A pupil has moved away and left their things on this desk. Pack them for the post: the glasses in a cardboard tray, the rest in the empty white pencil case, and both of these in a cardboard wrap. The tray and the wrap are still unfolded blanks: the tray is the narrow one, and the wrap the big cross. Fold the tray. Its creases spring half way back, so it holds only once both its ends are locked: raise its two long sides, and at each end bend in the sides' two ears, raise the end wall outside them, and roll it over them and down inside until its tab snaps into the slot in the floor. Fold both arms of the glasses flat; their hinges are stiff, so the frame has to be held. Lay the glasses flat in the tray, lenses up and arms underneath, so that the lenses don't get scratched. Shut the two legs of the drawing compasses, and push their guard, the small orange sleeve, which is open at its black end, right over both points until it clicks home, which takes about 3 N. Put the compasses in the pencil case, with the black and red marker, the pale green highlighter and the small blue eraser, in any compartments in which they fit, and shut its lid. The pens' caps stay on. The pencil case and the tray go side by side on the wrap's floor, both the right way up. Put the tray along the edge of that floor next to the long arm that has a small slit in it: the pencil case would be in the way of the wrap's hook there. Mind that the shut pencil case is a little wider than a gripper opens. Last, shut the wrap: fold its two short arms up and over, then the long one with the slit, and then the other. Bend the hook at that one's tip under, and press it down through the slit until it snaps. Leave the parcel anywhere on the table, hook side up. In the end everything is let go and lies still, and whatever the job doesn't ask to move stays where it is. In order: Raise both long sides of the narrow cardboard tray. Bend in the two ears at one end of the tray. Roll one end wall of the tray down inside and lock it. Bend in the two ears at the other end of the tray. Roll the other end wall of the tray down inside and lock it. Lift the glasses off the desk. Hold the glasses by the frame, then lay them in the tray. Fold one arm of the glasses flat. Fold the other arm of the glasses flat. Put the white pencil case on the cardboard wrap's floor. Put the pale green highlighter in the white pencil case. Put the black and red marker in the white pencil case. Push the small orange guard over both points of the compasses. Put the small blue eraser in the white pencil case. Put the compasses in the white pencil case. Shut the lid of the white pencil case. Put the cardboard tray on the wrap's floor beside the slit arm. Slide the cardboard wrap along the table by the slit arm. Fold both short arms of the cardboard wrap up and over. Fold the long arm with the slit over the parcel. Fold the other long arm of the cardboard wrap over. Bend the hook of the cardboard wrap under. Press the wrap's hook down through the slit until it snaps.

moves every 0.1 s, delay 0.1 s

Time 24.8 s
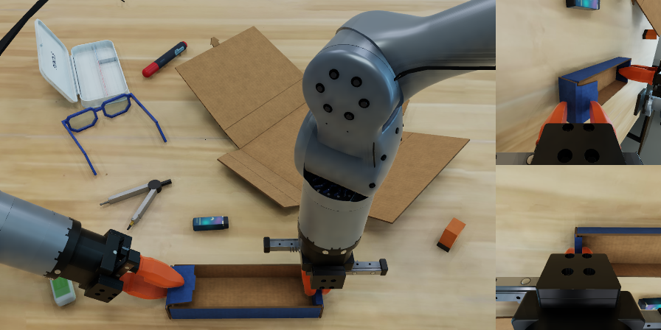C546 R522627319499600500600501500009 L480623318577564501436577500026

L504502500500501516500
L505498501501501517500
L505498501501501517500
L504499500500501518500
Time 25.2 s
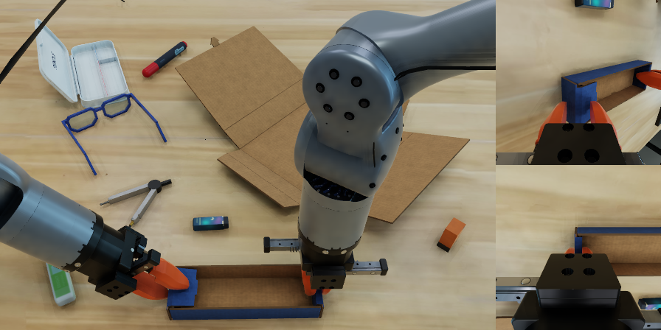C546 R522627319499600500600501500009 L480624318560580501420560499027

L504499500500501518500
L504500500500501517500
L504502499500501518500
L503504499500501518493
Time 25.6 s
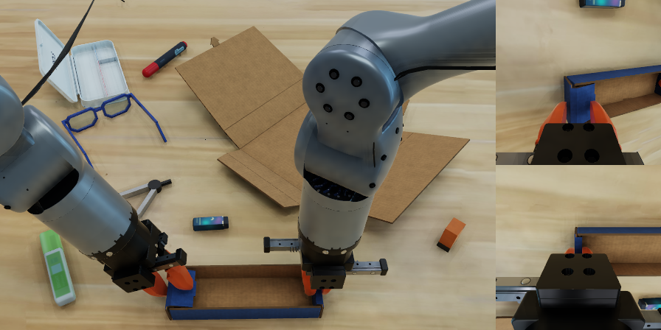C546 R522627319499600500600501500009 L480624318532595501405532499026

L503505499500501518493
L501505500499501518492
L502505500499501518495
L502506500500501512489
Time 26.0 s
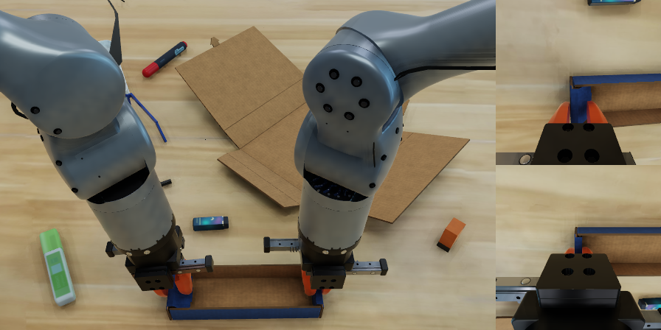C546 R522627319499600500600501500009 L480626318509600500400509499018

L502506499500501506491
L501503500500500503487
L500501500500500501490
L502501500500500499492
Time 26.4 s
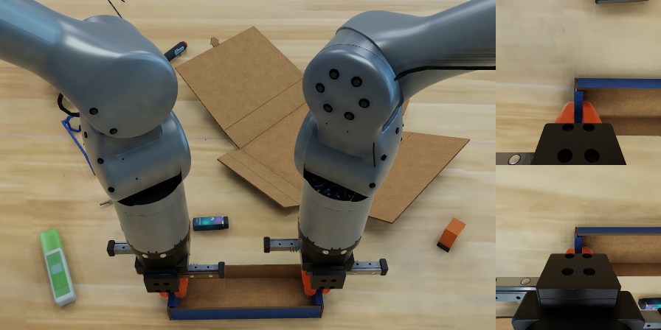C546 R522627319499600500600501500009 L478627318499600500400499499009

L502501500500500499492
L502501500500501499492
hold
hold
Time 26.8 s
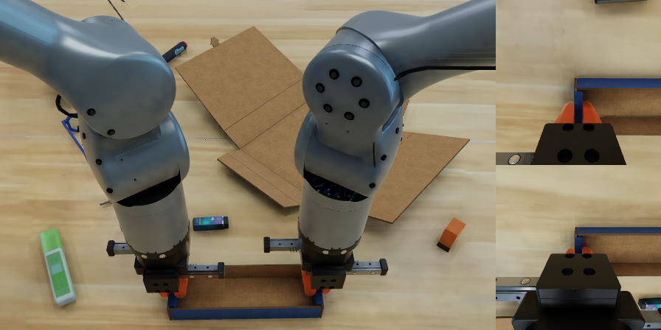C546 R522627319499600500600501500009 L478627318500600500400500500009

L502500500
L502500500
L502501500
L502501500
hold
L502500500
L502500500
R501501500500500500514 L502501500500500500514
R501501500500500500512 L502501500500500500512
R501500500500500500509 L502501500500500500509
hold
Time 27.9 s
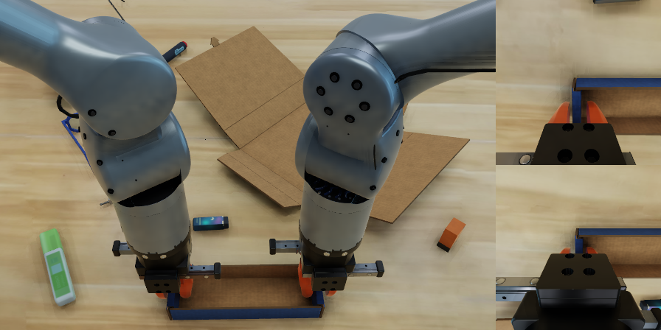C546 R523627319500600500600500500019 L479627318500600501400500500019

hold
hold
R499483500 L500484500499500500511
R499467500 L500468500499500500511
R498476502 L501476502501500499506
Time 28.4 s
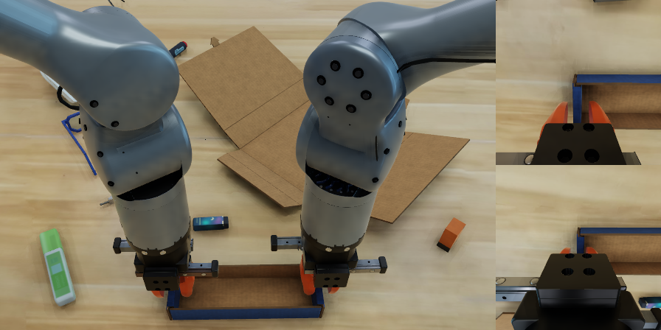C546 R523621319500600500600500500019 L479621317499600499400499500029

R498493501 L501492502
hold
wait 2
L499499503500498500500
L500499509500493500500
